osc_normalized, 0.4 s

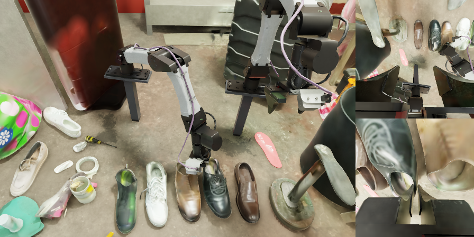R 292 129 104, 33 20 -92, -7 -97 -23, 9. L 310 344 502, 39 8 -92, 20 -98 0, 87. Camera 866 121 1019, -66 -12 -74, -19 98 0

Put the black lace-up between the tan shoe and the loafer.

[0.001, 0.001, -0.013, 0.004, 0.002, 0.000, 1.00, 0.000, 0.000, 0.000, 0.000, 0.000, 0.000, -1.00]
